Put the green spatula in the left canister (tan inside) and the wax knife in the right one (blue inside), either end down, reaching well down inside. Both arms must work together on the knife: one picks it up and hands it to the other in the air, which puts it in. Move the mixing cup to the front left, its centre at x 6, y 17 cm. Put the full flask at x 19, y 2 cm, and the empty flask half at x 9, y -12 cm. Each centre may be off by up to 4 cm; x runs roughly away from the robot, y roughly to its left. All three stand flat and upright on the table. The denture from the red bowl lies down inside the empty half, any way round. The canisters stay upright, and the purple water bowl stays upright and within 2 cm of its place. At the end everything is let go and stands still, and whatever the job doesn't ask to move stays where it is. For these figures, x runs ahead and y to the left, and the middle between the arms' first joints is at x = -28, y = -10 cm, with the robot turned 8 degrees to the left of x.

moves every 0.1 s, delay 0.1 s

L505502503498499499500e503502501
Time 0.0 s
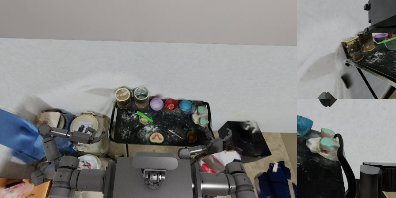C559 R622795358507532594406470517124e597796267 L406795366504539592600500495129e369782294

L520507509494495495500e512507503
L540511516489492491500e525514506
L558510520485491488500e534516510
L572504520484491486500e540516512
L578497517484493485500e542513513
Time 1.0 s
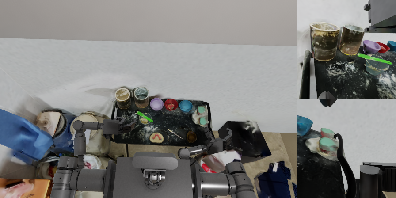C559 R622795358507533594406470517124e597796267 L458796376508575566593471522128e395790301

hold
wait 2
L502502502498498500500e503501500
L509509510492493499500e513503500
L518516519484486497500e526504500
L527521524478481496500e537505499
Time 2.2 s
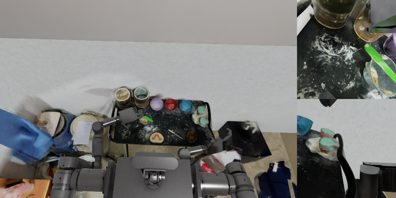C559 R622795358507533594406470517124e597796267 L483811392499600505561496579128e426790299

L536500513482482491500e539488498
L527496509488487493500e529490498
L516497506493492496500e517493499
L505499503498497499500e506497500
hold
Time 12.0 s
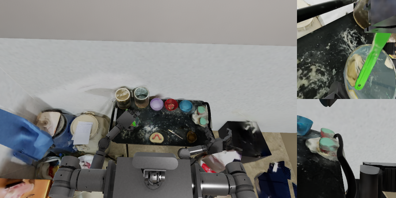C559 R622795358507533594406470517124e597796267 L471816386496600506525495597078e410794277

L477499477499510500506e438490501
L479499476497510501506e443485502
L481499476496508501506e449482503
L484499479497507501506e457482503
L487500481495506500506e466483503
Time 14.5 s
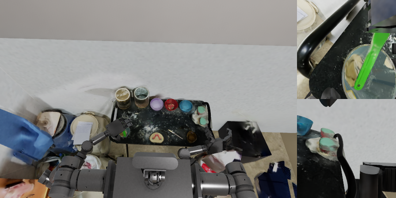C559 R622795358507533594406470517124e597796267 L456820369496600498546503589110e374785278

L499483501
L499477500
L498473503501500501480
L498471505501500501480
L496471510502500501484
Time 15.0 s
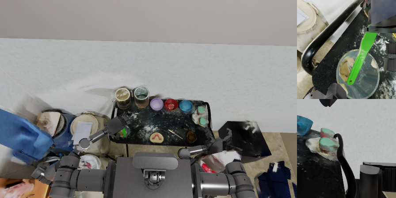C559 R622795358507533594406470517124e597796267 L456807370497600497545504589089e367780285

L495472514501500501478
L494479518500500501479
L492484522502500501474
L496491513501500500510
L500498503
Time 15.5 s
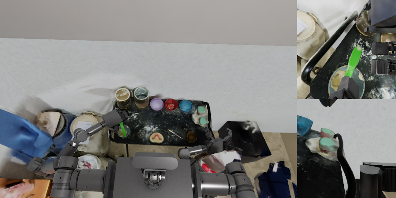C559 R622795358507533594406470517124e597796267 L454796378495600500545502589037e363775294

hold
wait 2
L499502504499500501500e502500504
L497510514498501505500e508501514
L496517525496503510500e515502528
L495521530493504513500e522499539
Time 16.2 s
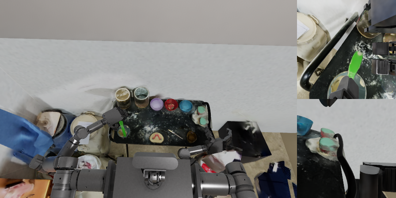C559 R622795358507533594406470517124e597796267 L453802384487599496547510588038e367774302

L495521532491505516500e526493546
L495518527489506518500e528487550
L493513522488505518500e528481548
L494505515489505517500e526478543
L494499511492504514500e521479533
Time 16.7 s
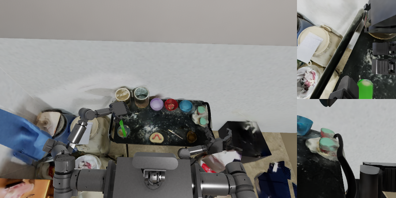C559 R622795358507533594406470517124e597796267 L450811396458589481547539579038e379769321

L496497506495503509500e513486519
L498498502498501503500e505494507
hold
hold
hold
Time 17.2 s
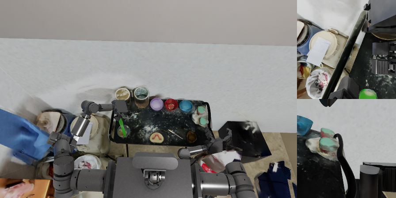C559 R622795358507533594406470517124e597796267 L449810398448582477545549575038e385764329

hold
L502502495
L504505490
L502504493
L502504494
L504506491
L503505493
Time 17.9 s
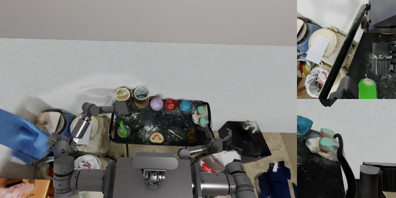C559 R622795358507533594406470517124e597796267 L451813393448582477545549575038e384766327

L502504494500500501492
L503505493500500500492
L502504495500500500488
L501502497500500500486
L501501499500500500489
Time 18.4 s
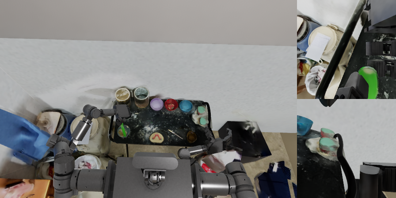C559 R622795358507533594406470517124e597796267 L452815390448582477545549575014e383767326

L500501499500500500485
hold
L500499500
hold
hold
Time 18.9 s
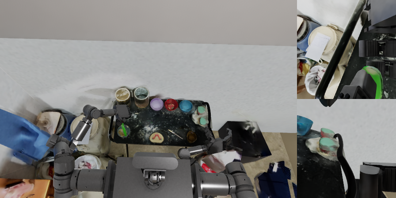C559 R622795358507533594406470517124e597796267 L452815390448582477544549575000e383767326

L500497501
L499494501
L499485501
L500478502
L500468503
L499460501
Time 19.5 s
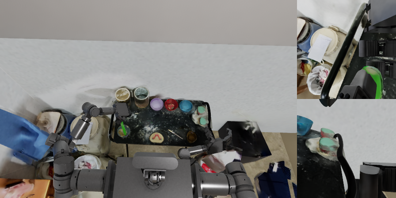C559 R622795358507533594406470517124e597796267 L451806391448582477544549575000e383763329

L499458501
L500461501
L500477501
L500494501
hold
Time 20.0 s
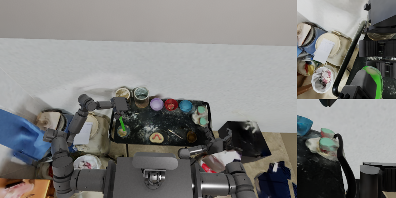C559 R622795358507533594406470517124e597796267 L451790391448582478544548575000e383757334

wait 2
L501499502501501500500e501501500
L505496507504502500500e506503501
L511492515508503500500e511506502
L515487523512504500500e517508503
L518482528515505499500e522510503
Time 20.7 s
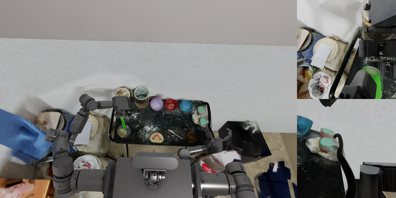C559 R622795358507533594406470517124e597796267 L455787397447584490548540578000e388759334

L520478532517505500500e527512503
L521474535519504500500e532512503
L520470536521504500500e535512501
L515467537521502501500e538511500
L510467536520499502500e540509499
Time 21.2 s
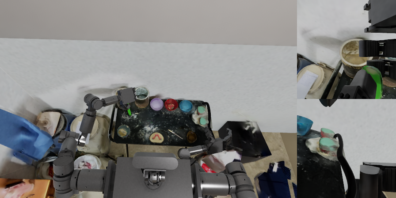C559 R622795358507533594406470517124e597796267 L465772417447581526555509583000e405765334

L505468534519498503500e541508497
L498472531517496504500e541506495
L493476528515495504500e541505493
L488481524513494505500e539502492
L485488519510493506500e537501491
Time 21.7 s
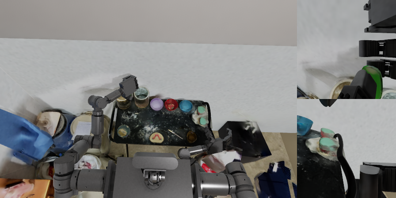C559 R622795358507533594406470517124e597796267 L464757434439564547549485586000e426768331

L483494515508493507500e534499491
L484499511505494507500e530497491
L484503509503494507500e527496492
L486505506502495506500e523496492
L489506503501497505500e518497493
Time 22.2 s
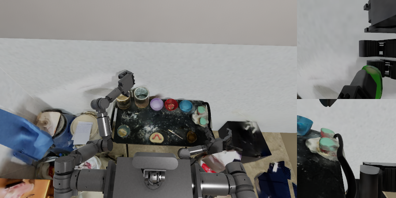C559 R622795358507533594406470517124e597796267 L456755440426550546542481588000e440767327

L493506501500498503500e513498495
L496504501e507499497
Le502500499
hold
hold
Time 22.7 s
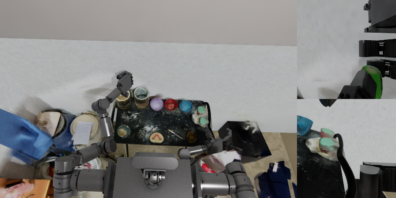C559 R622795358507533594406470517124e597796267 L453757441423546544541482590000e445766324

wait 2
L500506499
L501512498
L501514498
L501514498
L501509498
L500509499
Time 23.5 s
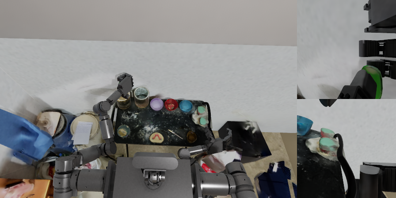C559 R622795358507533594406470517124e597796267 L453763440423546544540482590000e444769322

L500512500
L501514499
L501515499
L500514499
L500514499
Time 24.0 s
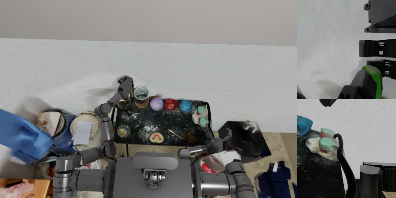C559 R622795358507533594406470517124e597796267 L453769440423546544540482590000e443772319

L500513499
L500512500
L500513500
L500514500
L500510500
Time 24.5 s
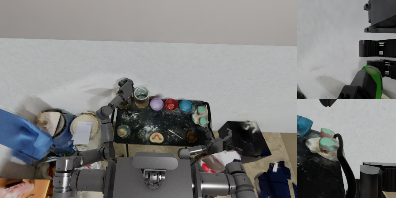C559 R622795358507533594406470517124e597796267 L453777440423546544540482590000e442775317

L500510500
L500513500
L500514499
L500512500
L500512500
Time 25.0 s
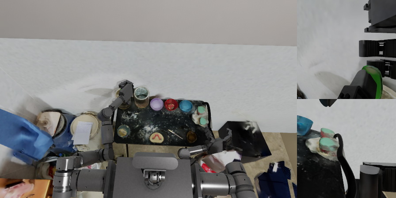C559 R622795358507533594406470517124e597796267 L453783440423546544540482590000e440777315

L500513500
L501508500
L501505499500500501514
L500504500500500501512
L500502500500500500525
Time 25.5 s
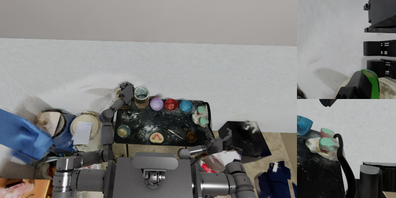C559 R622795358507533594406470517124e597796267 L453787440423546544541482590010e439778314

L500500500500500500519
L500492500500500500512
L500485500500500500506
L501477495500500500505
L502471490
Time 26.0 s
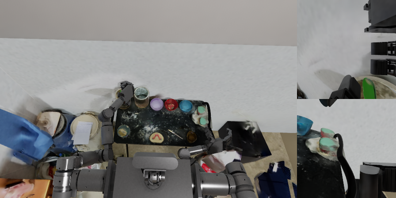C559 R622795358507533594406470517124e597796267 L453782439423546544541482590034e441777314

L505471478501500500521
L507473468500500500520
L506484475500500500537
L504494484500500501531
L503497487500500500512
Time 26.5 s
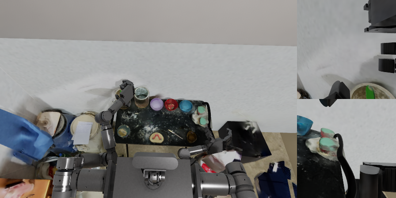C559 R622795358507533594406470517124e597796267 L455771427423545544540482590081e447777309

L502497487
L503496487
L504496487
L503497488
L502497490
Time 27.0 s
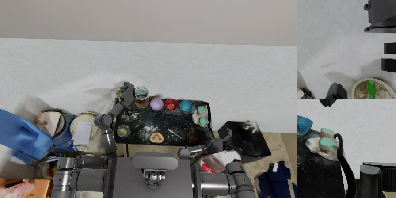C559 R622795358507533594406470517124e597796267 L456768420423546544540481590082e449778304

L502498490500500500531
L502499490499500500531
L502500491499500500512
L502499493
L502499493
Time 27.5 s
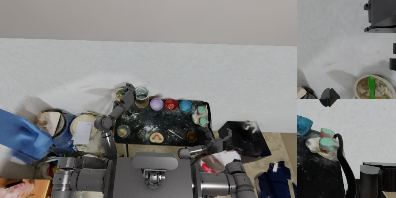C559 R622795358507533594406470517124e597796267 L457768415423546544540482590111e450778301

L502499493
L501500494
L501500495e495504497
L501500496e495504498
L501499496
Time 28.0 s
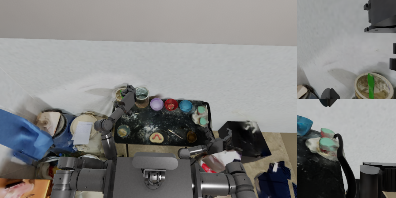C559 R622795358507533594406470517124e597796267 L458767412423547544540482590111e450779298

L501499496
L501500496
L501500497
L501500497
L500500497
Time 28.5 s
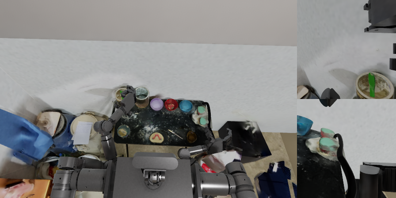C559 R622795358507533594406470517124e597796267 L458767410423546544540482590111e450780297

L500500498
L501500498
L501500498
L501500498
L501500498
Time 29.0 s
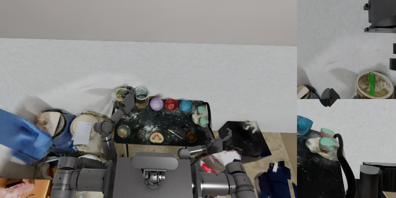C559 R622795358507533594406470517124e597796267 L458767409423546544540482590111e450780296

L500500497e496503499
L500500497e495503499
L501500498
L501500498
hold
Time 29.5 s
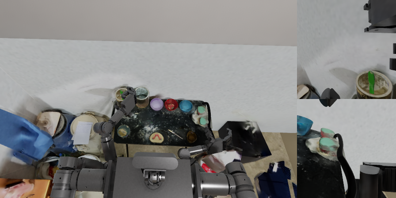C559 R622795358507533594406470517124e597796267 L459767408423546544540482590111e449781296

hold
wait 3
L502501500e499501499
L509506499500500496500e498503495
L517514497499500491500e497505491
L525520495497500487500e496506487
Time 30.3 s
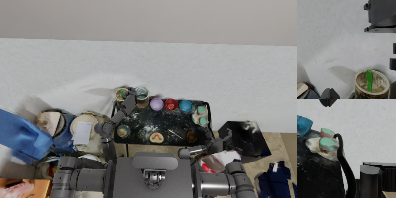C559 R622795358507533594406470517124e597796267 L462769407426552543539480590111e448782293

L533526492496499483500e495506484
L540531488495499480500e493508480
L545535482493499478500e492508478
L547539476491499476500e491507476
L548541471489499475500e491507475
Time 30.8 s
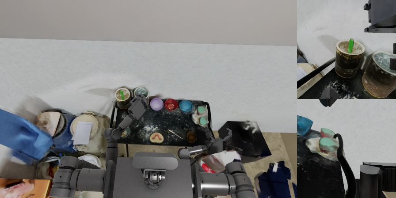C559 R622795358507533594406470517124e597796267 L485787398453582533529479594111e444785283

L549541465488498474500e491505474
L547540460487497474500e490504473
L543538457486496475500e490503474
L538533457487496478500e490502476
L532529458487496480500e491501478
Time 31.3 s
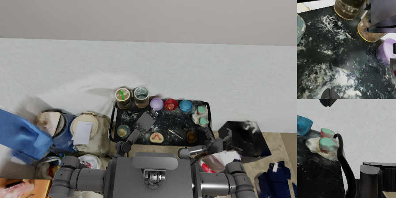C559 R622795358507533594406470517124e597796267 L509808375496600506517495598111e439788270

L526524461488496483500e492500481
L520520467491496487500e494500484
L513514476493497491500e495500489
L507507486496499494500e497500494
L503503495e498501499
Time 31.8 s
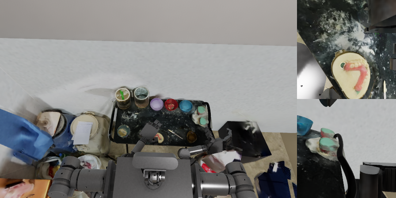C559 R622795358507533594406470517124e597796267 L519818359519597488512510599111e436788262

hold
hold
hold
hold
L498505500500499500500
L496511499500497500500
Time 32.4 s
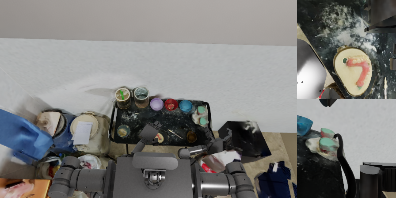C559 R622795358507533594406470517124e597796267 L518818359520597489511509599111e434788262

L496513499
L497509499
L499508500
L500511500
L499510501
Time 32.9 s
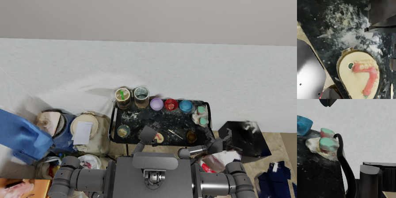C559 R622795358507533594406470517124e597796267 L517824359519598489509509599111e432789263

L500505500
L500504500500499500496
L500506500
L500505500500500500477
L500502500500500500480
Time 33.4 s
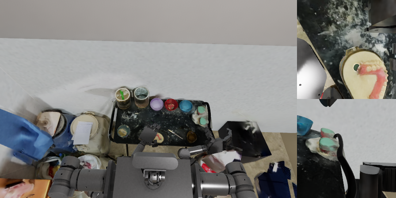C559 R622795358507533594406470517124e597796267 L517827359520597489508509599083e430790265

L500501500500500500488
L500501500500500500482
L500500500500500500496
hold
hold
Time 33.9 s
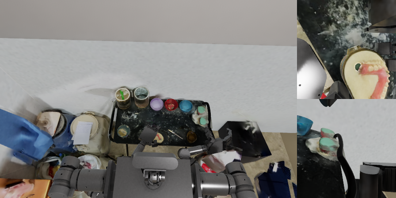C559 R622795358507533594406470517124e597796267 L517827359520597489508509599072e430790265

L500499500
L500497500
L500496499
L500491499
L500486500
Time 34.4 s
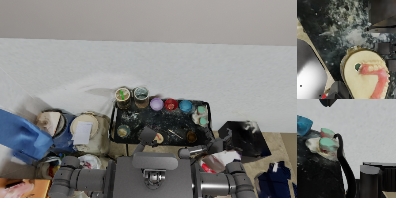C559 R622795358507533594406470517124e597796267 L516827358518598489509510599072e431790264

L501485500
L501484500
L500491500
L500497500
hold
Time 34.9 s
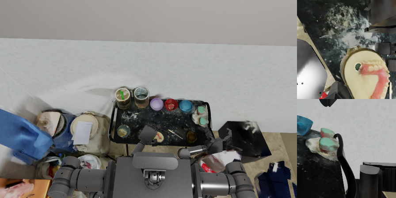C559 R622795358507533594406470517124e597796267 L517821358519598489509510599072e435788262

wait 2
L495500511500497500500e503500505
L481501538501490500500e508500518
L464502564501482499500e513500532
L453501573501479499500e515498538
L455501562499480499500e513496535
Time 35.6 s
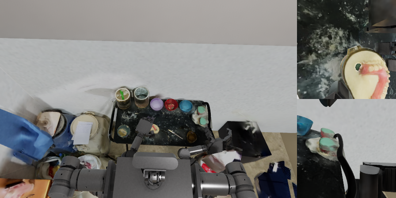C559 R622795358507533594406470517124e597796267 L503822382520598494486509599072e438788270

L470501538499486500500e509496523
L490499514499495498500e504498509
L498499502
hold
hold
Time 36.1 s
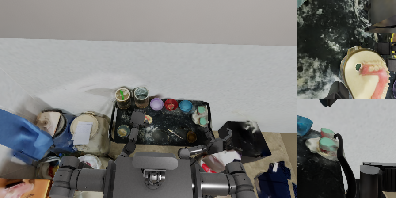C559 R622795358507533594406470517124e597796267 L496822392521598495475510596072e442787278

hold
L500506500
L500512500
L500511500
L499509501
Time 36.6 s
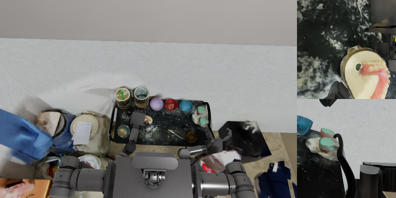C559 R622795358507533594406470517124e597796267 L496826392522597495474511596072e440788279

L500508501
L500506500501500501507
L500503500500500501507
L500502500500500500533
L500501500500500500532
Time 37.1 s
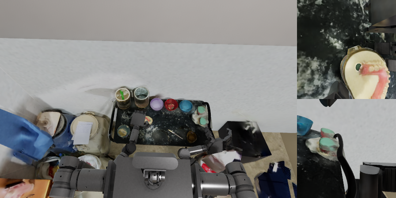C559 R622795358507533594406470517124e597796267 L497827392522597496474510596083e438788281

L500500500500500500526
L499500500500500500517
L499496500500500500512
L500492500500500500507
L500485500
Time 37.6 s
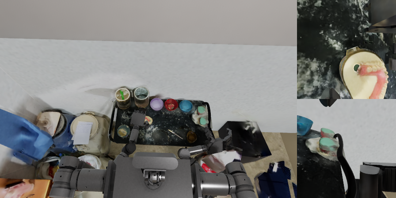C559 R622795358507533594406470517124e597796267 L496826392521598497474509596111e440788280

L501478499
L501472499500500500477
L501470499500500500477
L502468497499500499481
L502466495499500499475
